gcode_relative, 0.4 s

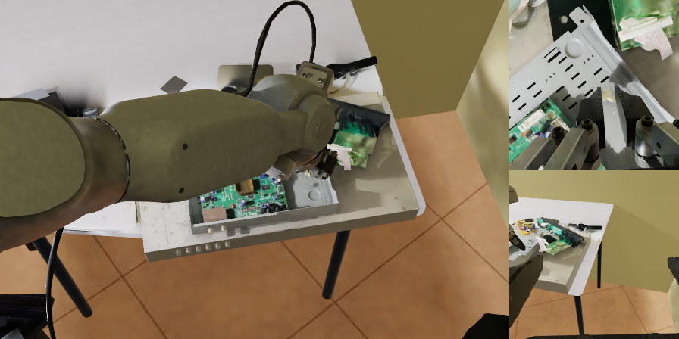R 420 -332 227, 93 26 -27, 27 -96 0, 100. L 605 -60 67, 31 -19 -93, -54 -84 0, 11. Camera 106 86 887, 53 -6 -85, -12 -99 0

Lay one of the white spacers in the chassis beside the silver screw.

T2 G91 G1 X1.2 Y0.1 Z-3.4 A-0.1 B-0.1 C0.0 S26.1
